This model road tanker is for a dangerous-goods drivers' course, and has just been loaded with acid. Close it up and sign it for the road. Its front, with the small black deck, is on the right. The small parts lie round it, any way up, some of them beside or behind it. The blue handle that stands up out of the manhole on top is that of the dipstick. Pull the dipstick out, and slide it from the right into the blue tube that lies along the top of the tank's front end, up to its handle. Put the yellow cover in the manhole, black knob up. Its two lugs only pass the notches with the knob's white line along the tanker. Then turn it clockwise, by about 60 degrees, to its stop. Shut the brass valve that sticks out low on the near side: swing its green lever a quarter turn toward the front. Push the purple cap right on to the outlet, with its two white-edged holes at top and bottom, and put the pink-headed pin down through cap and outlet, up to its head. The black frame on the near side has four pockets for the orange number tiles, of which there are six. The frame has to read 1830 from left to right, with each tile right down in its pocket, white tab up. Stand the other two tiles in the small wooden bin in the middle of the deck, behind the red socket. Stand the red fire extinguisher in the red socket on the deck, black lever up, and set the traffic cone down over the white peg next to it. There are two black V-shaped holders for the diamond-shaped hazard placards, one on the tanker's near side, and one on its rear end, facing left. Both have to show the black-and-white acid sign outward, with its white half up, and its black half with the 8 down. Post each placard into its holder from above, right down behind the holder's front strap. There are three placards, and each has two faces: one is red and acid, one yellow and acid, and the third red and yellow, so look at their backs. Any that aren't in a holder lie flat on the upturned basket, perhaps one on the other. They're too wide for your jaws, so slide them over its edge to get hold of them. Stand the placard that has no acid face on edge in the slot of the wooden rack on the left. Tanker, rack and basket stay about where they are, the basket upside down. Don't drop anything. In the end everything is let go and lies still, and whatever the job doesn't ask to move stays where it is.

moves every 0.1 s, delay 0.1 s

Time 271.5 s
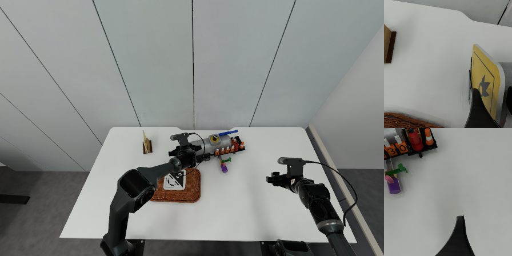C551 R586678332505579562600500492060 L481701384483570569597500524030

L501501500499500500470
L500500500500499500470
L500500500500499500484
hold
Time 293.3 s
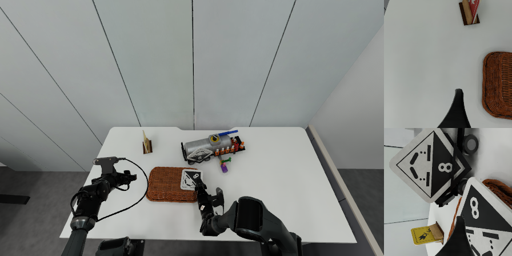C551 R503717339487538591519592464060 L417678336495578562600499510059

R494479501
R495479502
R496481502
R497487501
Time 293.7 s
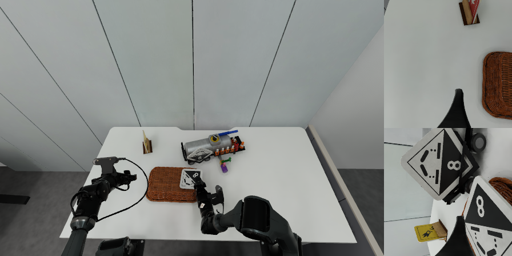C551 R502712340486539591520591464060 L417678336495578562600499510059

R497492500
R497495500
R497496500
R497496500499500502460
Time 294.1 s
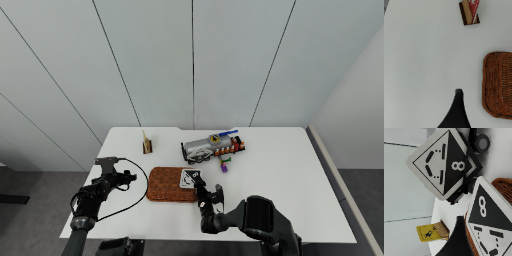C551 R502710340486539591520591464060 L417678336495578562600499510059

R497496500499500502460
R497497500500500502460
R498498500500500501474
R499499500500500501490
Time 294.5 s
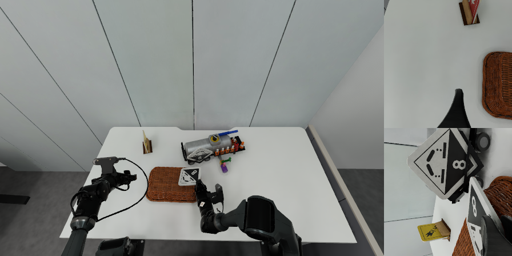C551 R501709340485539591519591464008 L417678336495578562600499510059

hold
hold
hold
hold
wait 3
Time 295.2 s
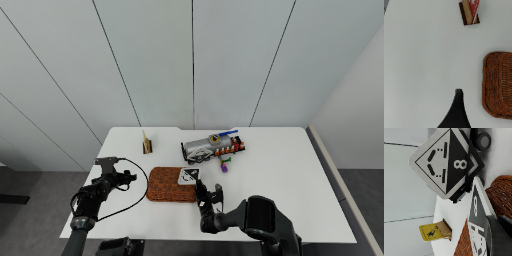C551 R501709340485539591518592464004 L417678336495578562600499510059

R500494500 L501498502502503504500
R500487500 L502496505505505507500
R500470500 L505489512513512515465
R500456501499499500497 L508483518520517521465
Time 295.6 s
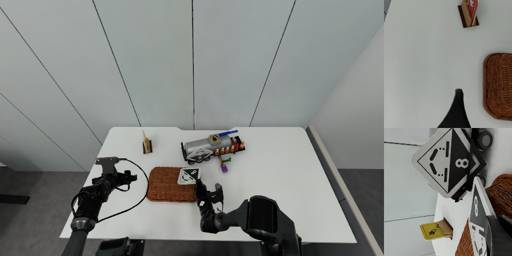C551 R501707340485539591518591463004 L418678337494576565600503506053

R491441510496492510497 L518476523527523525478
R482433519492484520497 L527471525530527527500
R481433525491478524497 L541469524532532525500
R481435525492474522497 L551468522532535523500
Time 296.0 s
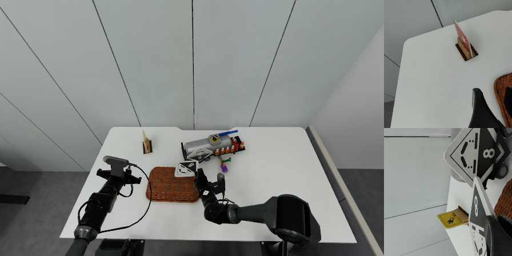C551 R498689344471542586508590458004 L423672344496553584594530486025

R489442521493474516497 L564470515530539520500
R496448519493475510497 L574473510527543518500
R508456517493477502497 L585481500522547513500
R517461516493479496497 L591488492518549510500
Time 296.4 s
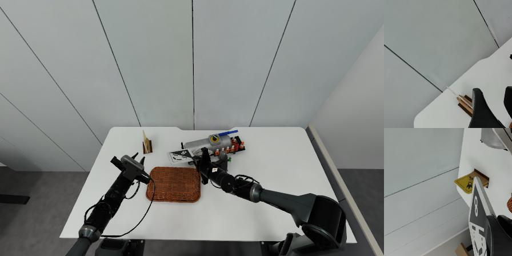C551 R496671352442542570503587450004 L442661349526523594573558465025

R530469516492484487497 L592493486513549505500
R540475517491489481497 L592495483511549503500
R547482516492495478497 L579495493508537501500
R548486514493499478497 L566499504506525500500
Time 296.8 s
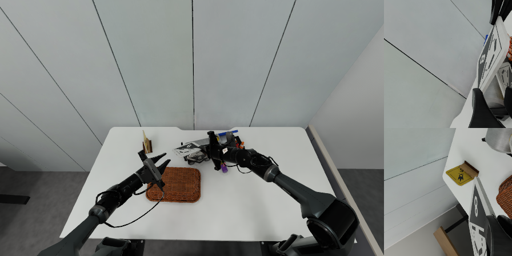C551 R505661359437556554522580444004 L471659346570514570544569442025

R538491510495502483497 L544500511503512500500
R529495507496503488497 L528501514501505500500
R515499505498502494497 L514500510
R506500503499501497497 L507502507
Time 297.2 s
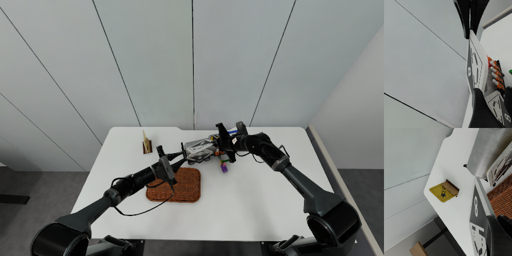C551 R517657361449569551536571439004 L486659347581511558534572439025

R501499503 L503503505
R500499503 L502503504
R499499503 L502502504
R499499503 L502502504
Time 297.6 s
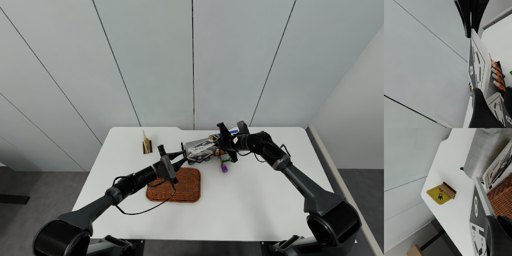C551 R519657361450570551537570439004 L486659348581511558534572439025

R499499503 L502502503
L501501502
hold
hold
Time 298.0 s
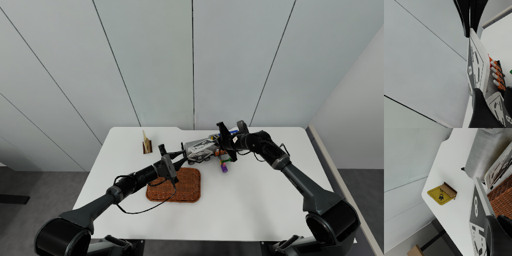C551 R518657362450570551537570439004 L487659349581512558534571439025

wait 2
L501501500
L503501501
L505502502499499500500
L506502504
L506502505
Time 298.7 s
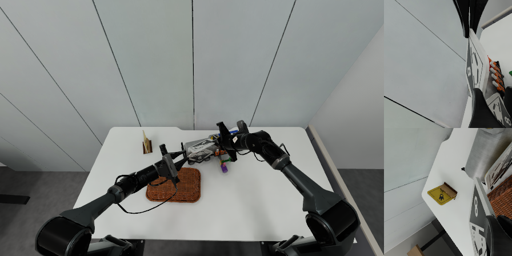C551 R518657362450570551537570439004 L488660349581512558534570438025

L506503505500499500500
L508502507
L511502509
L514502512
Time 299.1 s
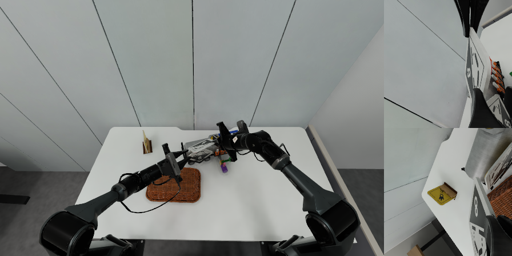C551 R518657362450570551537570439004 L491661351580513558535569437025

L517502513
L515501512
L512501510
L506500506
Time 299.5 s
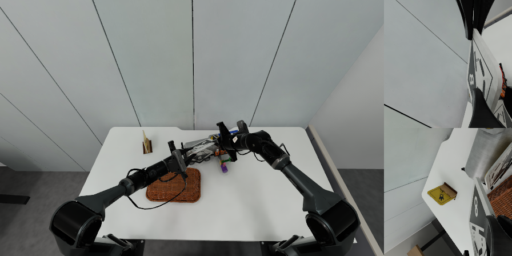C551 R518657362450570551537570439004 L495662355580513558535569437025

L503499503
hold
hold
hold
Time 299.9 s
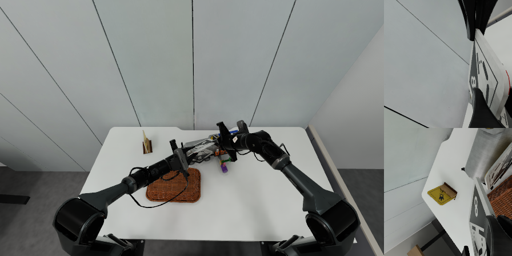C551 R518657362450570551537570439004 L497662356580513559535569437025

hold
hold
hold
L500500500500500499475
L500500500500500499475
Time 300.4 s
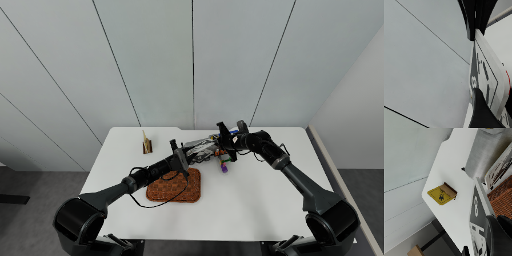C551 R518657362450570551537570439004 L497662356580513559535570438019

L500500499500500499488
hold
hold
hold
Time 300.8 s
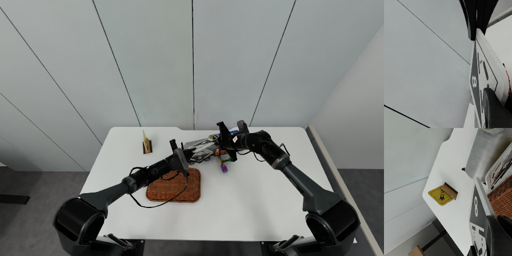C551 R518657362450570551536570438004 L497662356580512559535570438004

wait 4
R500501499500500500514
R500501499500500500509
R500500499500500500506
hold
hold
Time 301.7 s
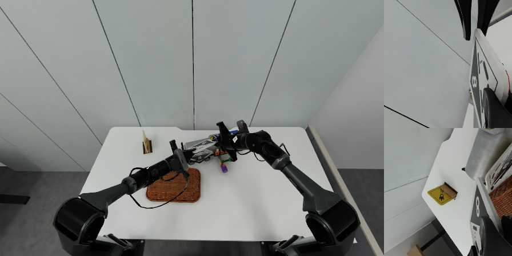C551 R518657362450570551537570439013 L497662356580512559535570437004

hold
R504496496
R507491492
R514482485 L498500506497497500497
R520476479 L497502511493494501497
R530474475500499497500 L492507523484487501497
R536476473502498494500 L487509533477480501497
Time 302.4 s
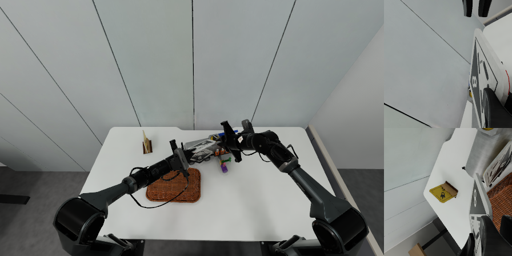C551 R523651358450570552536571440013 L497663357578516560536567436004

R552492474508494485540 L480511540470472499497
R565509475513491476540 L476514542466468497497
R573527477515488468532 L474516539465464495497
R574536478515486463513 L474518535465463493497
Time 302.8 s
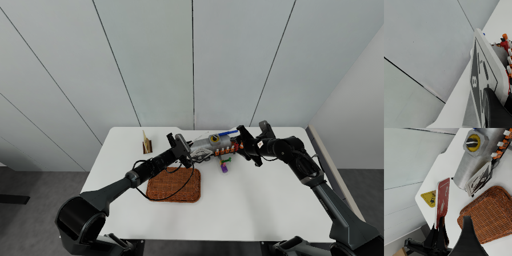C551 R537647351456571555547570447047 L492666368562533571552550431004

R572541480514485461500 L474517527466462492497
R571542480513484460500 L475517522467461491497
R568543479510483460500 L476516517471461491497
R566542478507482459500 L477514513474462493497
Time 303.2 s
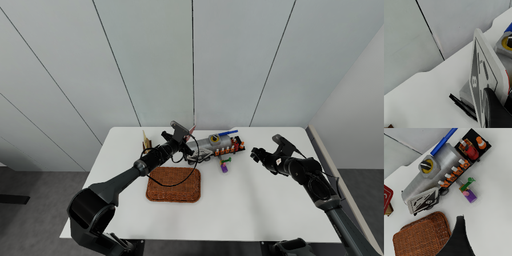C551 R564662342480577560583546469060 L484671379531560574585518450004

R556537479504484464500 L481514508477465493497
R548532481502485468500 L483513505480467493497
R533523486500489477500 L487513502482469493497
R523516490500492483500 L489514500484470494497
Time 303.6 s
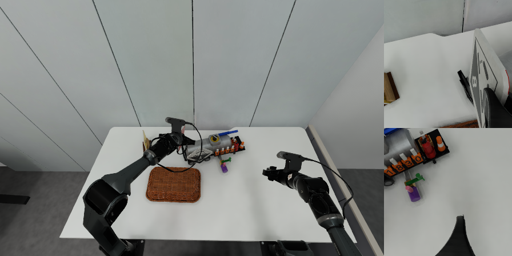C551 R582675334499579561599511487060 L478676382509575565599503483004

R512507495500496491500 L492515499486473495497
R506502498501498496500 L494515498488476496497
R503500500 L499518499490481497497
L503521499492484498497
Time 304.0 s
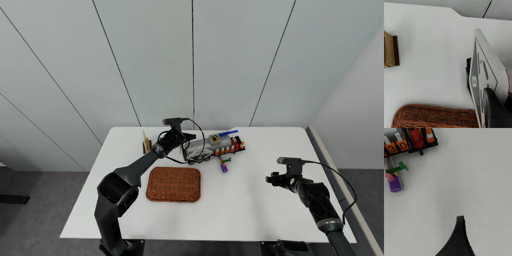C551 R586678332504580560600501492060 L477680383497583556600498510004

L506521500495490499497
L508520500497494500497
L506514500499497501497
L504508501
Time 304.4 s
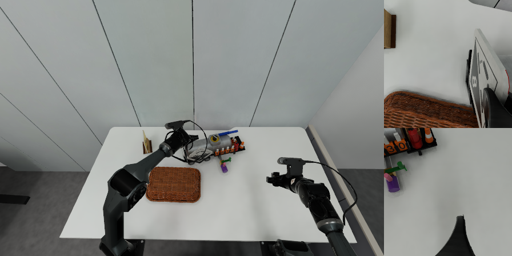C551 R587678332505579561600499493060 L479689383492587549597496523004

L502501502
L500498502
L498497502
L498497502
